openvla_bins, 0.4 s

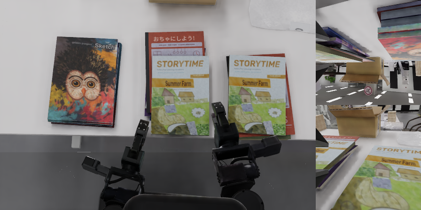R 167 19 1085, -14 -72 68, 9 67 74, 36. L -42 65 1104, 28 -87 40, 5 -40 -91, 36. Camera 1152, 0 -22 -98

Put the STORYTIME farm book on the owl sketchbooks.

127 104 130 128 131 139 87 137 135 136 166 139 126 87
